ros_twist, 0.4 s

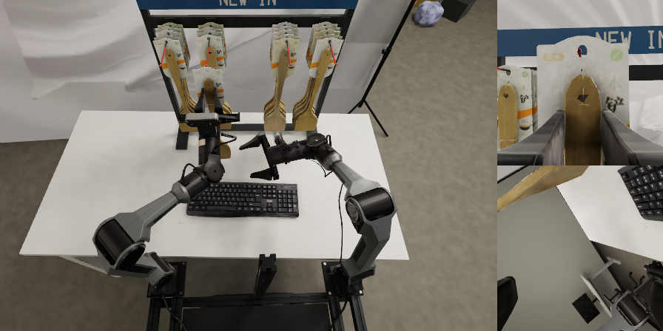R 320 20 256, -3 93 -37, -53 -33 -78, 99. L 401 129 482, 94 3 34, 4 -100 -1, 27. Camera -146 24 1016, 51 0 -86, 0 -100 0

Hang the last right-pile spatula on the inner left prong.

right_twist: {linear: {x: 0.000, y: 0.000, z: 0.000}, angular: {x: 0.00, y: 0.00, z: 0.00}}
right_gripper: {position: 0.100}
left_twist: {linear: {x: 0.017, y: 0.008, z: -0.001}, angular: {x: 0.00, y: 0.00, z: 0.05}}
left_gripper: {position: 0.000}
